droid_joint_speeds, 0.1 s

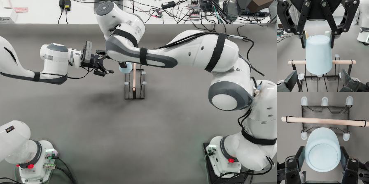R joints 41 40 21 -63 -20 93 151, 441 37 280, 4 -14 -99, -100 -2 -4, 60. L joints 41 21 -70 -134 -88 139 141, 437 98 246, 0 -94 -34, -100 -1 2, 85. Camera -69 -8 1029, 40 -3 -92, -3 -100 2

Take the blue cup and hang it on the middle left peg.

[-0.02, -0.01, 0.01, -0.03, 0.01, 0.02, -0.01, 0.76, 0.02, 0.01, -0.01, 0.00, 0.00, -0.01, -0.03, 0.00]
